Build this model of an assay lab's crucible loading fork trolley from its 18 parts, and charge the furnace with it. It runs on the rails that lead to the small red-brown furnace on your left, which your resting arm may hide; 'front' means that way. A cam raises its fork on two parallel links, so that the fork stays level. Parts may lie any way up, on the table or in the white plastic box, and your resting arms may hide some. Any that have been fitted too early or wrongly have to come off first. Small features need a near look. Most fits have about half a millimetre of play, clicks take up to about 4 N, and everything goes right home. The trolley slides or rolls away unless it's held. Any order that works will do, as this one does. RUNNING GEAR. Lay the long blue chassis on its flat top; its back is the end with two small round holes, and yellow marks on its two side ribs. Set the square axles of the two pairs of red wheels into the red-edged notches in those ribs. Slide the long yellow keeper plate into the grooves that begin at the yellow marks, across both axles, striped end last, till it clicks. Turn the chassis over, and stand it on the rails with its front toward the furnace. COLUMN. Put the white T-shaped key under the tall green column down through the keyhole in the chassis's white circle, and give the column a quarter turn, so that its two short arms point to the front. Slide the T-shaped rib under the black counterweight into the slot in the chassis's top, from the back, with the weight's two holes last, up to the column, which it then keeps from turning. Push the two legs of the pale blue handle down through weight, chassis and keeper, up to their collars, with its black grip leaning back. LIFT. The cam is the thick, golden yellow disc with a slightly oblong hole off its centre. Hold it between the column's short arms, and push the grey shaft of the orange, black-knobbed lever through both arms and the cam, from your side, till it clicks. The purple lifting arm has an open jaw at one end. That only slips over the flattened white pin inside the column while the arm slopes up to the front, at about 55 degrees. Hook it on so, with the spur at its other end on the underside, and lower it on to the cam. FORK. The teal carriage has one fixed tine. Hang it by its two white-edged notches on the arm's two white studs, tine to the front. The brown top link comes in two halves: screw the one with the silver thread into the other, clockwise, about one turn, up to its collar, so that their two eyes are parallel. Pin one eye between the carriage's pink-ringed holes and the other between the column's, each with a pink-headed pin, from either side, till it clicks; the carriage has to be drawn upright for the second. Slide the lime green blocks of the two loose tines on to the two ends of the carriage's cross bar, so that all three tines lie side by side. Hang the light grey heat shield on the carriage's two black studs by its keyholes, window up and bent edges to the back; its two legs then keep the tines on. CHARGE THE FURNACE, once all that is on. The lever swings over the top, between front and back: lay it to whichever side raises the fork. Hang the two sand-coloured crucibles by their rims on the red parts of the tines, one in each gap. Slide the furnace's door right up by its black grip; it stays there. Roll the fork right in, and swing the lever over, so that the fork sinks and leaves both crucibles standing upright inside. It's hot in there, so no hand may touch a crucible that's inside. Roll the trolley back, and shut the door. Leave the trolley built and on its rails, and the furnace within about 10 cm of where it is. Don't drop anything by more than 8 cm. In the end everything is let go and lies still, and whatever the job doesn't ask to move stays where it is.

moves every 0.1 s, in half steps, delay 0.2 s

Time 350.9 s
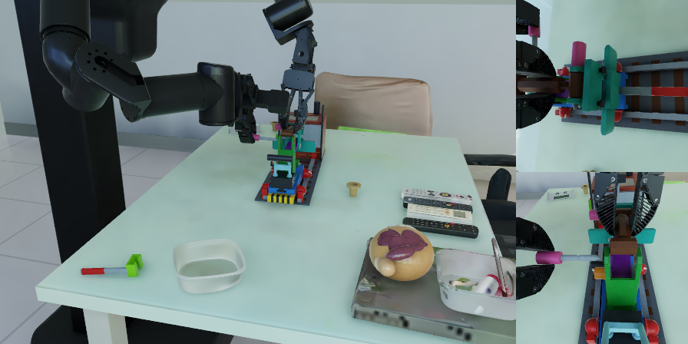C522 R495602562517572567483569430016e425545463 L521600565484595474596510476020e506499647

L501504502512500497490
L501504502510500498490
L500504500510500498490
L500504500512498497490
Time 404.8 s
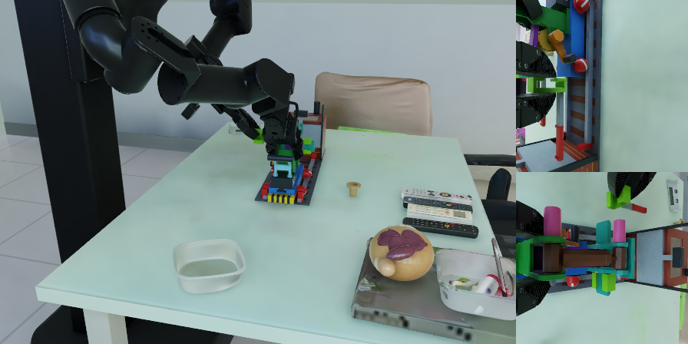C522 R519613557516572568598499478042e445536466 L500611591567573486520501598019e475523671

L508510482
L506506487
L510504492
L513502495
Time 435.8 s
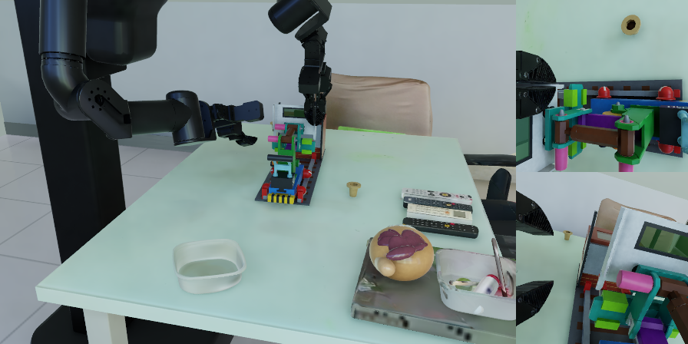C522 R496607600546539580510587452057e411559488 L539596576507594533403500523003e513489609

L498500490
L497500488e499490487
L497500486e498490486
L500500500
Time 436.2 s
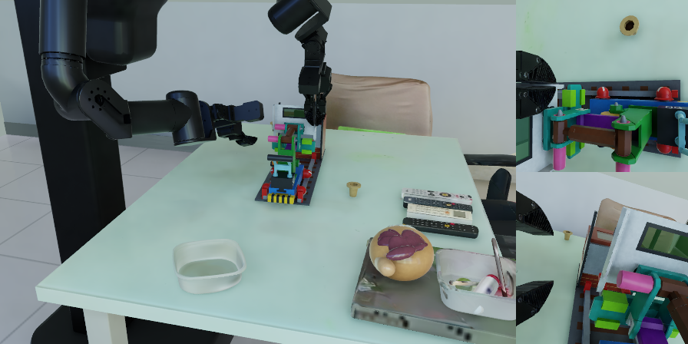C522 R496607600546539580510587452057e411559488 L539596575507594533402500522003e513489608

L500500500500500500498
hold
hold
hold
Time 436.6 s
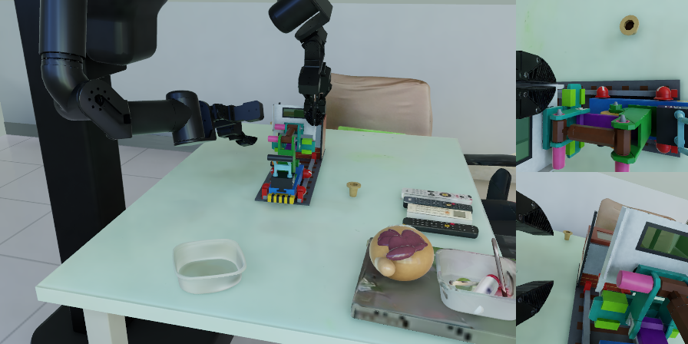C522 R496607600546539580510587452057e411559488 L539596575507594533402500522003e513488607

hold
L501500504
L504500509498502501498
L504500511
L504500509
hold
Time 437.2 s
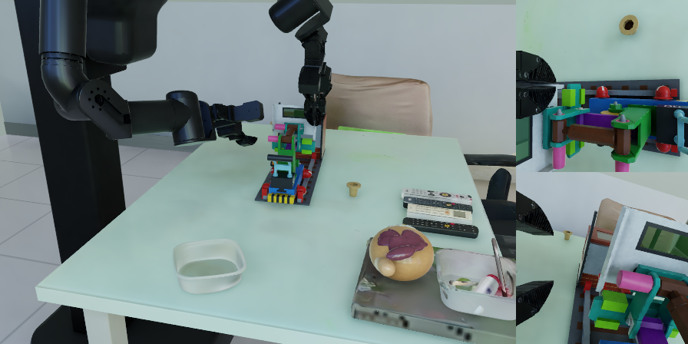C522 R496607600546539580510587452057e411559488 L539596576507594533403500523003e513488608

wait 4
L499498498
L497498499
L497498497
L497498493
L498500490
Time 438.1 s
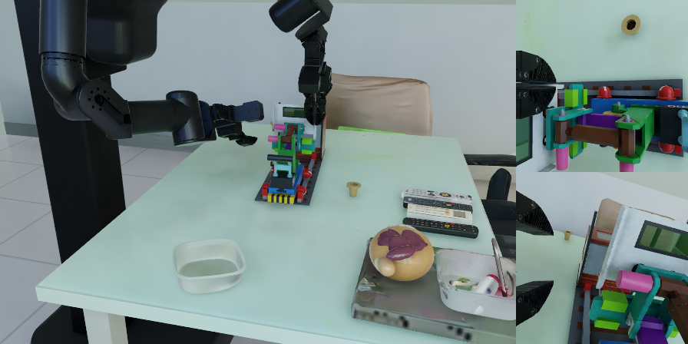C522 R496607600546539580510587452057e411559488 L539596577507594533403500523003e513487608

L497500488
L496500489
L496500489
L495500487
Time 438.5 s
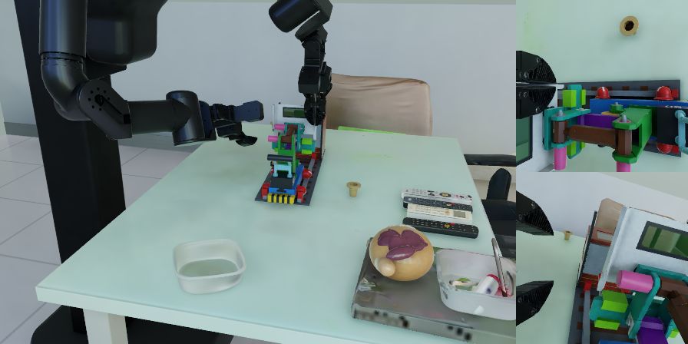C522 R496607600546539580510587452057e411559488 L539596575508594533403500523003e513487607

L495500487e498490486
L496500491e498490490
L502498495
L500498496
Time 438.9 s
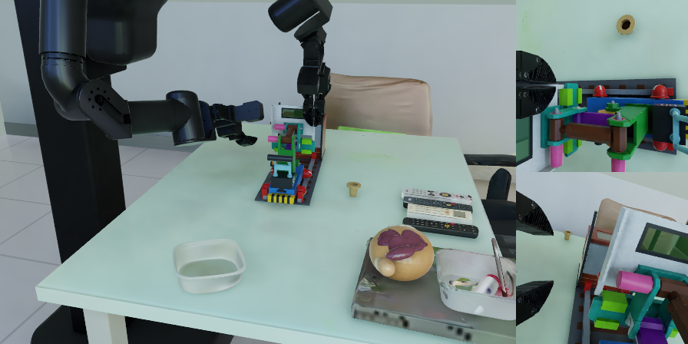C522 R496607600546539580510587452057e411559488 L538596574507594533403500523003e513487606

L499500496
L499500496
L499500496
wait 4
L499500496
L499504496
L497508499
L497510499
L499512496
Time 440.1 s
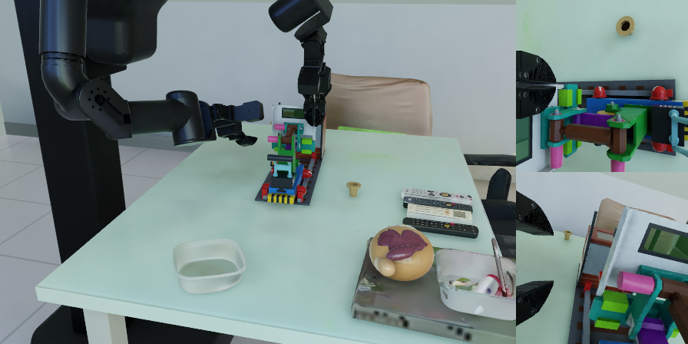C522 R496607600546539580510587452057e411559488 L539596574507594533403500522003e513487605

L499512496
L499512498
L499506498
hold
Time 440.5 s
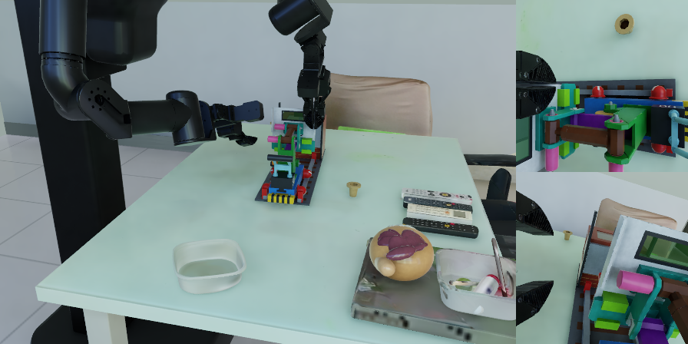C522 R496607600546539580510587452057e411559488 L538598574507594533403500522003e513488605

hold
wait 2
L499502498497500499516
L499502498497500499516
L499500503500500500513
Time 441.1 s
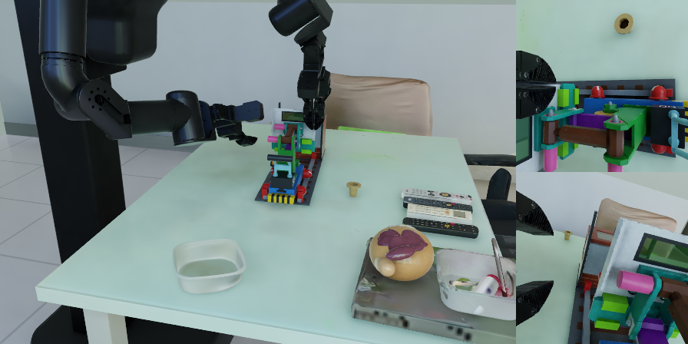C522 R496607600546539580510587452057e411559488 L538599573508594532403500523004e513489605

L502500506502500499505
L504500505
hold
hold
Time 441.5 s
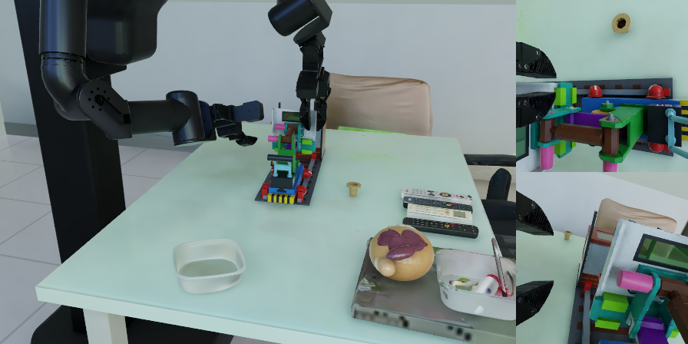C522 R496607600546539580510587452057e411559488 L538599573507594532403500523018e513489605

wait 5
R503476486496494495528 L498474490
R506454472492490490528 L497448482499498498500
R515436462492488486521 L501462476494488496500
R513434462492486486508 L504490479489480494500
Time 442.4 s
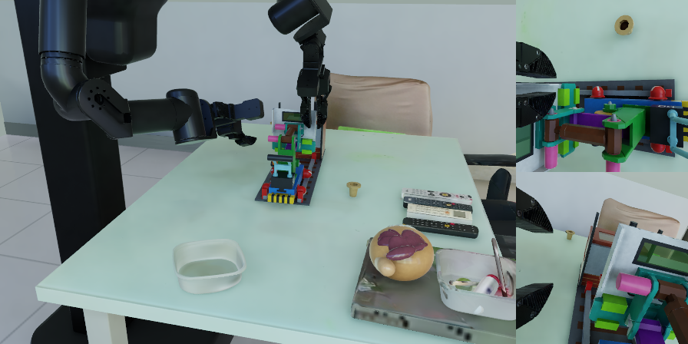C522 R496604598544540580514585450076e412558485 L538594572508594533402501522018e513488605

R513442462492488486500 L504508488489478494500
R515446457489486483500 L504514490489476494540
R514450449486482482500 L506518487489474494540
R515458457491486482500 L502516488490478496534e499524503
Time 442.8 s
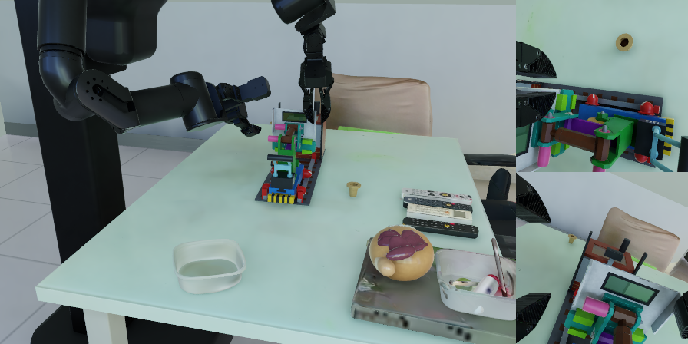C522 R498593590540541582527580447084e416554475 L541593569511596528401509508027e513491606

R515468453490484480500 L502518488487476494515e498528505
R512474444485478480500 L516516487487470490506
R522478431484478476500 L510524487486466493500
R521486433483478474500 L507526486484466492500
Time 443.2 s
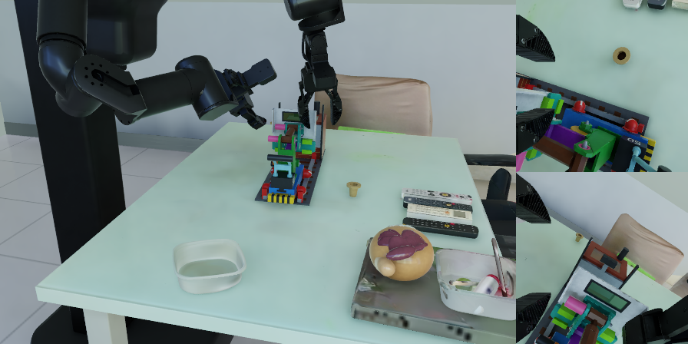C522 R500587581535543583542572445084e421548467 L543596567512597523401515492060e512497607

R516496433482478477500 L508524488484464492500
R515496436484478476500 L508526488484464492500e494530517
R517498435484478476500 L509526485484466492500e496518521
R515500436483476479500 L517524495487466490500
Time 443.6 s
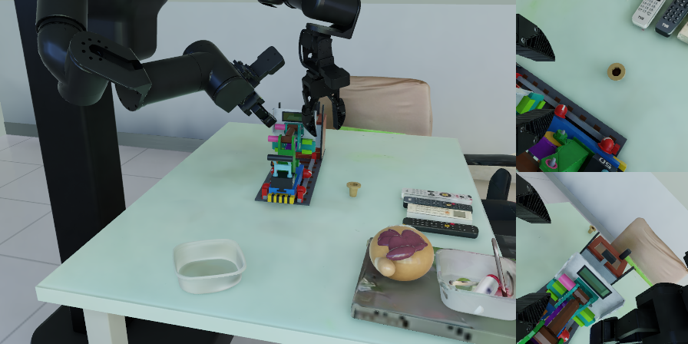C522 R503585567530547583562557446084e425540457 L545600564516597516408520467061e511507610

R516500433483478479500 L515524494487466490500
R515502431482478477500e501470476 L511524491485466489500
R514508434484478476500e498476479 L511524491485466489500
R517512435485478478500 L509524490485466491500e489528526
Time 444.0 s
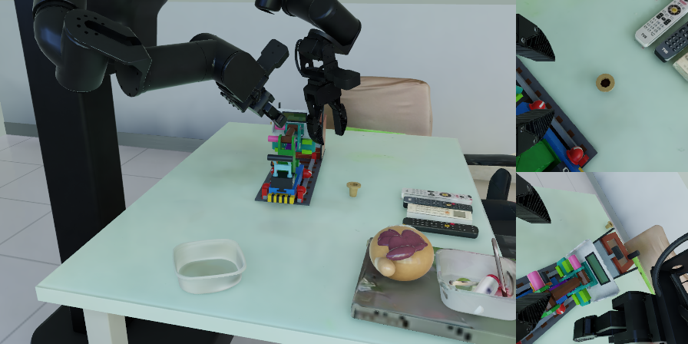C522 R506585552523553581581536454084e428531450 L549605561522597510423524441061e509512615

R516524433484480481500 L509524485485468491500
R515530436485480478500 L511524489487468488500
R507520463491488489500 L502516495491480495500
R505530465493490492500 L501516493490482496500
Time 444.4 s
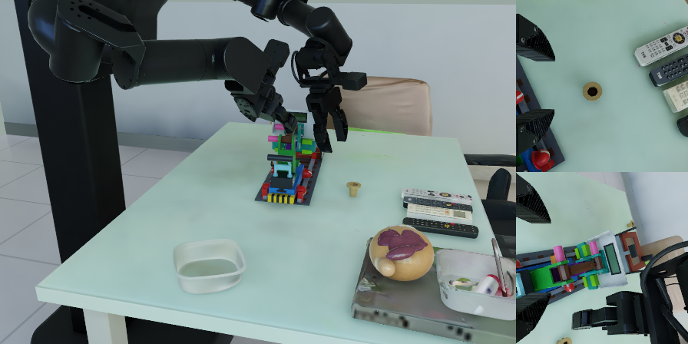C522 R510588539520559579592516465084e427527447 L553610559529595507442523422061e507518619

R509540458490484485500 L514516488487472490500
R508548456488486487500 L511524491487466490500
R505544464492488490500 L509524490485468489500
R506534472494490490500 L511524489485468489500
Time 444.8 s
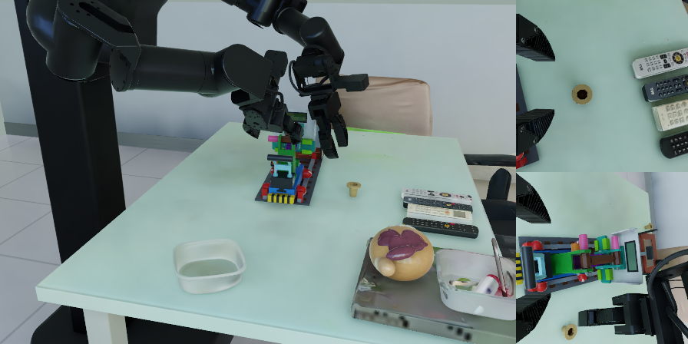C522 R511594532518562577596507471084e427527447 L555613557533594505455521413061e504523622

R504528477495492493500 L510524492485468491500e469546504
R499516492 L510522487485468489500e467546498
R500508500 L507524484484466492500
L500516489491482495500
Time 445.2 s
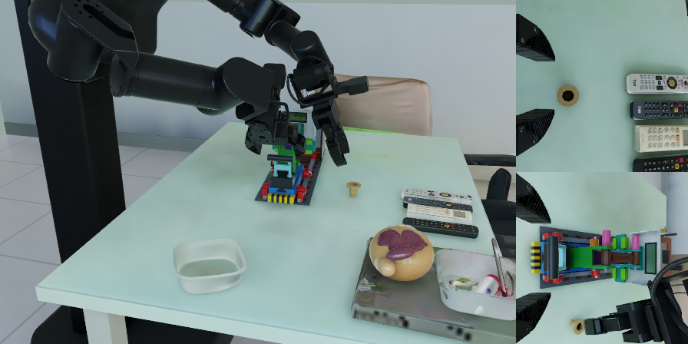C522 R513601526517564575597500477084e428527447 L558617555541591505478515403061e499530623

L503512492493484494500
L510512494491480493500
L503514492491482495500
L505514496491484495500
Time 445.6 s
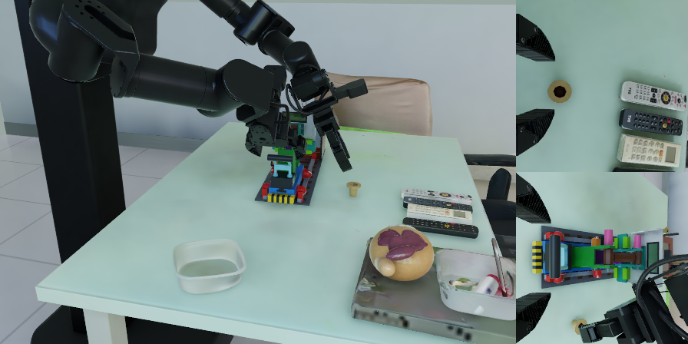C522 R513601526517564575597500478084e428527447 L560620553545589505495508400061e495535622

L506512493491482495500
L503508497495488498500
L502508495495490498500
L507510497493484494500
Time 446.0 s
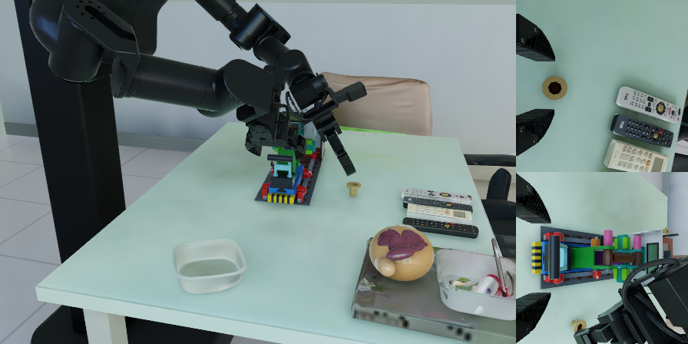C522 R513601526517564575598500478084e428527447 L561622552548587506507503400061e493539619

L502510495497490497500
L497506497
hold
hold
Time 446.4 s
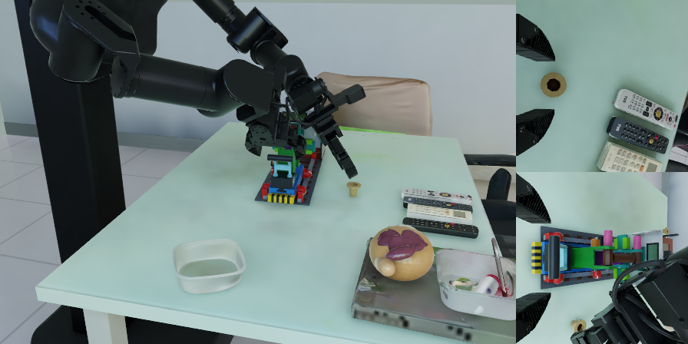C522 R513601526517564575598500478084e428528447 L562624551550586507513500401061e491540617

hold
L510514503498498501500
L516526502
L516526502
L513520501
L510518503
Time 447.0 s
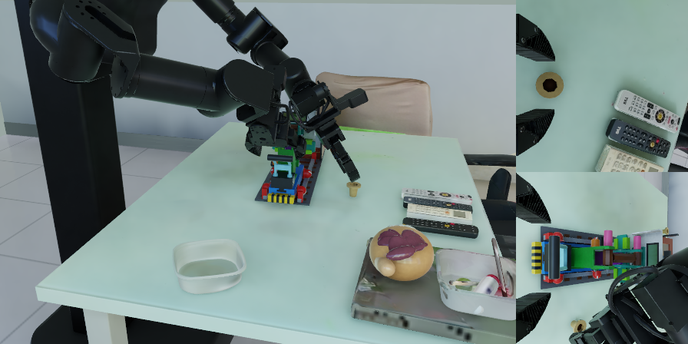C522 R513601526517564575598500478084e428528447 L564627552549587507514499401061e491540615

L509516501
L506516500
L504510500
L504508500
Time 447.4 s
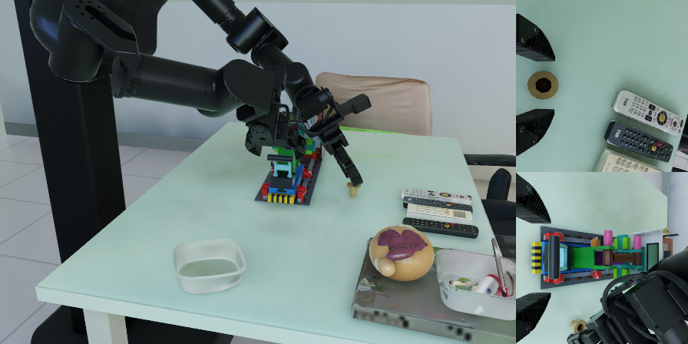C522 R513601526517564575598500478084e428528447 L566631552549587507515499401061e491540612

L506510500
L506512500
L504508500500500500460
L502502499500500500460
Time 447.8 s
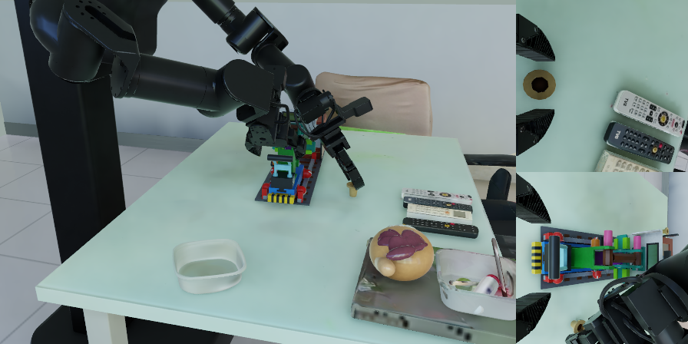C522 R513601526517564575598500478084e428528447 L567633552549587507515500401061e491540611

L499500498500500500460
L499500498500500500462
L499500498500500500462
L500500500500500500462
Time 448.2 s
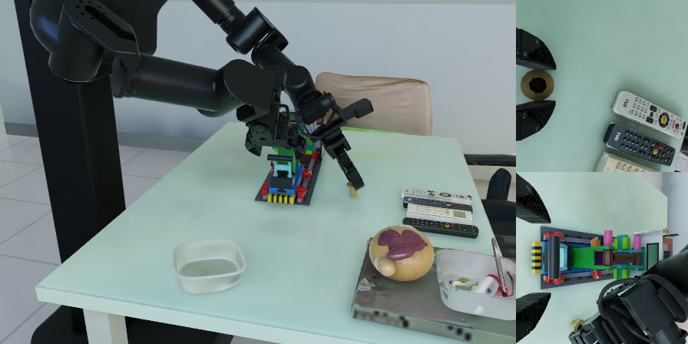C522 R513601526517564575598500478084e428528447 L567633552549587507515500401039e491540610

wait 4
L500474500
L500446500
L501416504
L499400507497502499490
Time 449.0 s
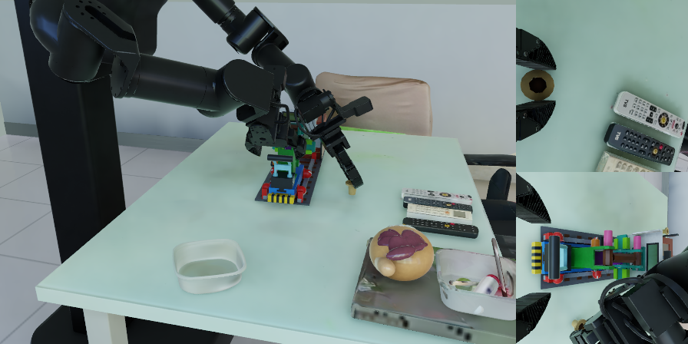C522 R513601526517564575598500478084e428528447 L567628552549587508515501401039e492539614

L497394510
L496392510497504497490e501494549
L494390511497506499490e498496542
L492394512
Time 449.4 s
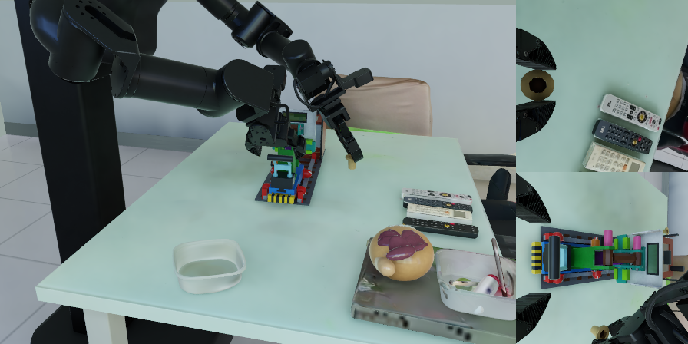C522 R513601526517564575598500478084e428528447 L566611555549587507514501401039e494536623

L494394513497504499490
L496392512
L494392517499504496490
L493392520499506496490
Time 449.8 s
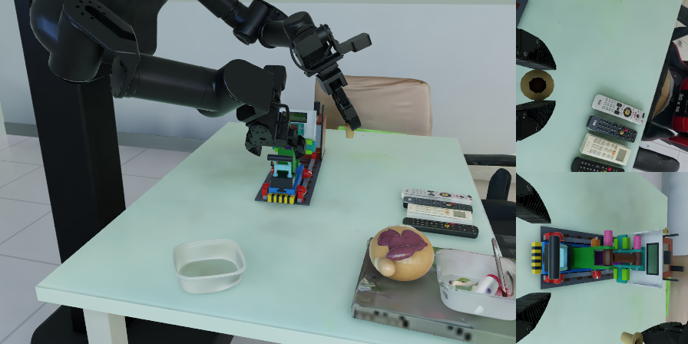C522 R513601526517564575598500478084e428528447 L563587558549587505510500401039e496531632

L485400536500508496490
L478404548502512495490e521400578
L470434553501514497490
L469458556501514497490
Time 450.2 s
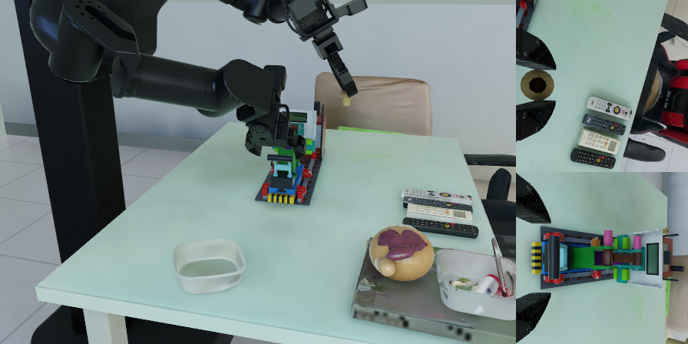C522 R513601526517564575598500478084e428528447 L559568564549587502505499400039e500518644

L466476555500512500490
L465488553499512498490
L463504558499514498490e460462572
L462512556500514500490e456462567
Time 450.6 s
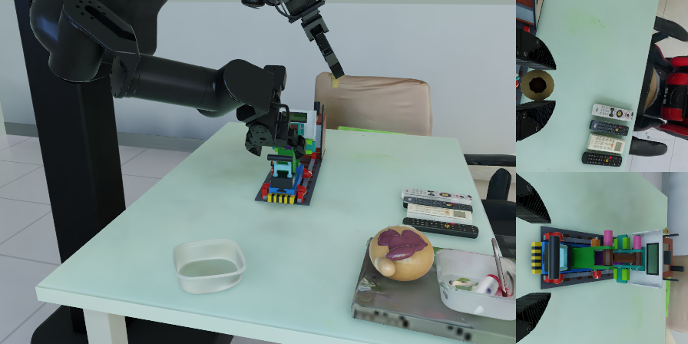C522 R513601526517564575598500478084e428528447 L552562575550586497496499400039e496508658

L466526555502512499490
L467542548502510499490
L467550546503510501490
L471556535501508502490
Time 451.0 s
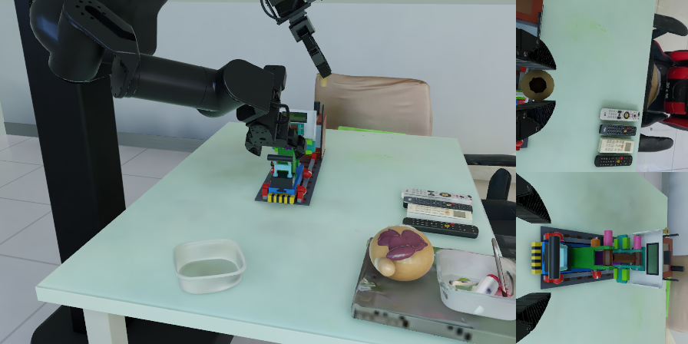C522 R513601526517564575598500478084e428528447 L546567586551586493487499401039e488503670

L478564531501506502490
L478568526501506502490
L482568525
L483572522501502502490
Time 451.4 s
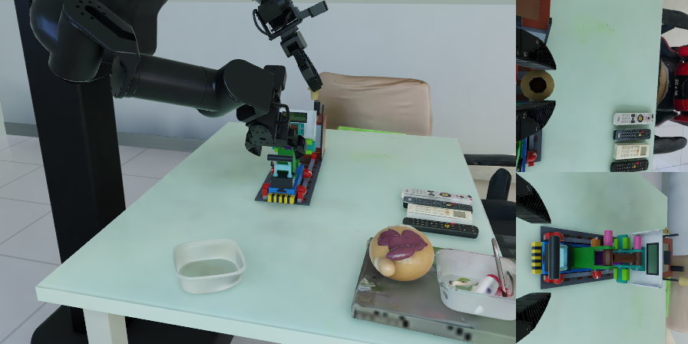C522 R513601526517564575598500478084e428528447 L542578592550586490481499402039e482503675

L484572519501504504490
L487570520
L490564517
L489554511501502502490e487524501
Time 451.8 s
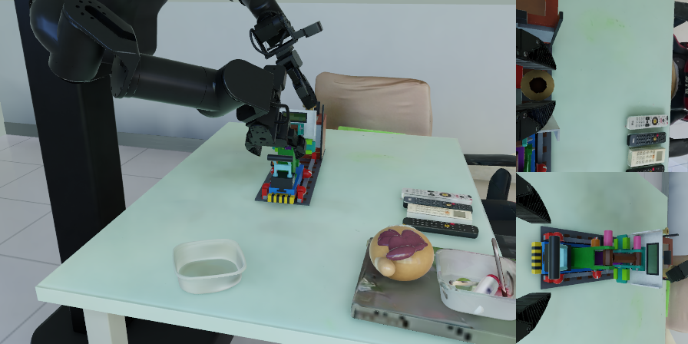C522 R513601526517564575598500478084e428528447 L540590595550586489479500402039e480505676

L490544508e489522500
L494534507
L495528504500502500490
L495524504
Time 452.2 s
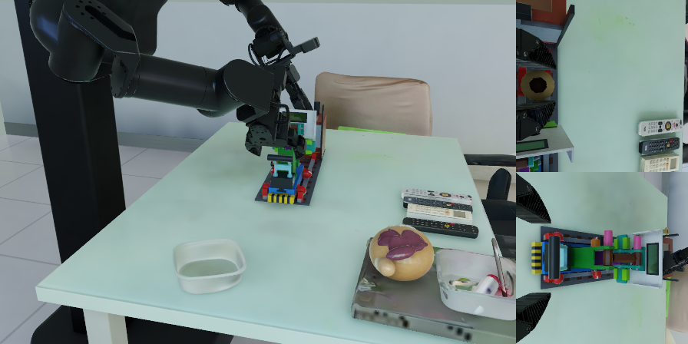C522 R513601526517564575598500478084e428528447 L538600597549586489478500403039e478509676

L497516503
L498514501
L497514499
L497518499
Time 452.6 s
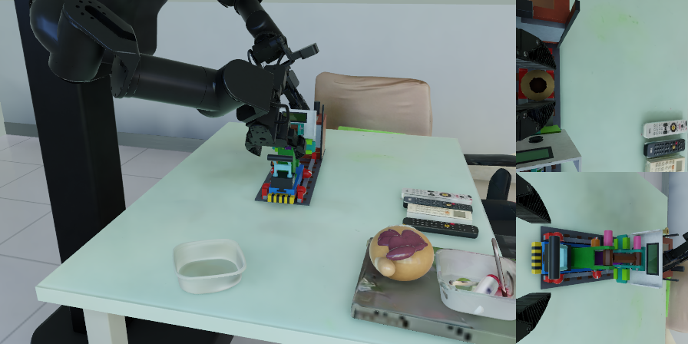C522 R513601526517564575598500478084e428528447 L538604598549586489477500403039e478510675

L498518501
L498514501
L497508499
hold
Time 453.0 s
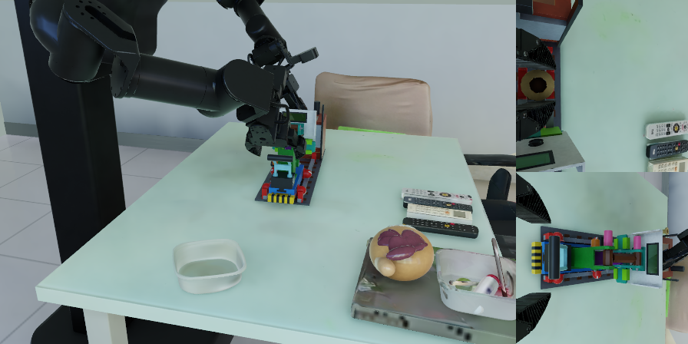C522 R513601526517564575598500478084e428528447 L537607598549586489477500403039e478511675

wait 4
L502500499
L502506499
L502512499
L498514501
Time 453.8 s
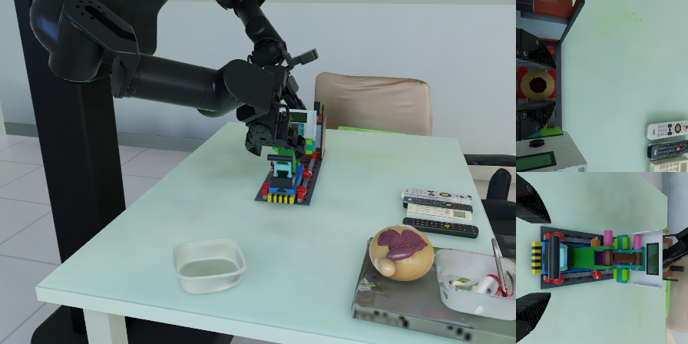C522 R513601526517564575598500478084e428528447 L538608598549586488477500403039e478512675

L498514501
L500514500
L500512500
L498514501
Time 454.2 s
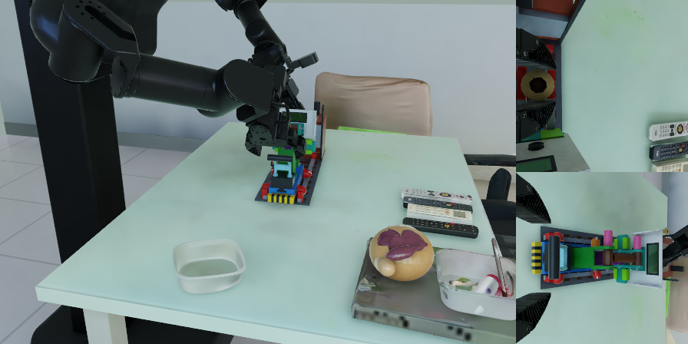C522 R513601526517564575598500478084e428528447 L538611598549586488477500403039e478513674

L498516501
L498514501
L500512500
L500514500
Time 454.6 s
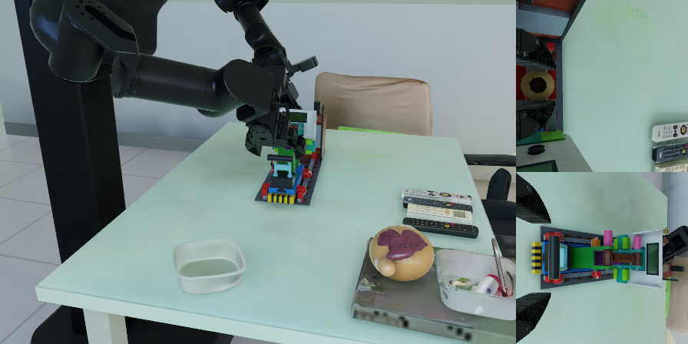C522 R513601526517564575598500478084e428528447 L537613598549586488477500403039e478515673

L500514500
L498512501
L500508500
L500508500
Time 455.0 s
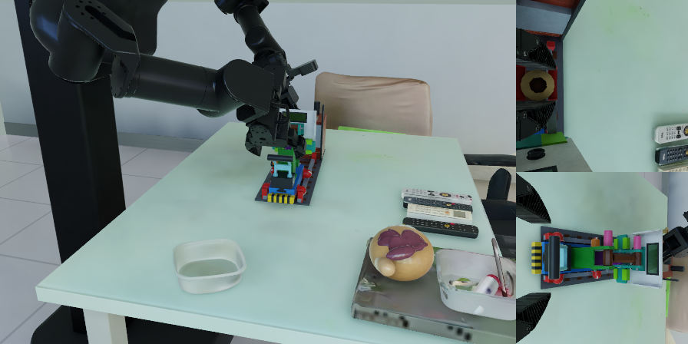C522 R513601526517564575598500478084e428528447 L538616598549586488477500403039e478516672

L500508500
L500504500
hold
hold
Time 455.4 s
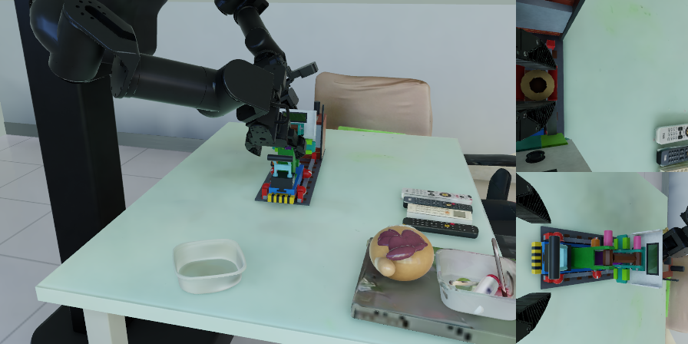C522 R513601526517564575598500478084e428528447 L538617598549586488477500403039e478517672

hold
L500500500500502500514
L500500500500502500512
L501500502500500500510
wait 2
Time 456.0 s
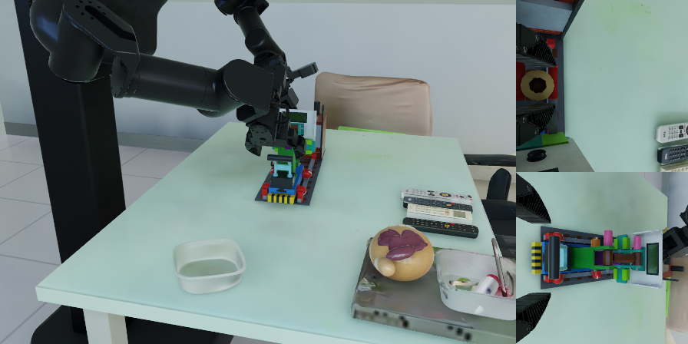C522 R513601526517564575598500478084e428528447 L537617597549586488476500403049e478516672

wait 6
L486476503
L473452507
L463424509
L457410511
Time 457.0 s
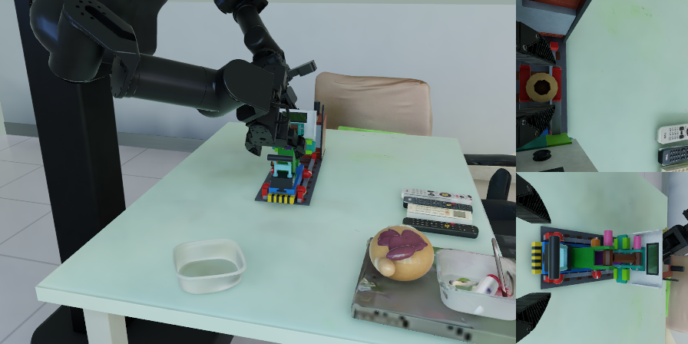C522 R513601526517564575598500478084e428528447 L534613599548587489477500403050e476512675

L462406528
L467410541499504498500
L477418561499504498511
L484426571499504498511
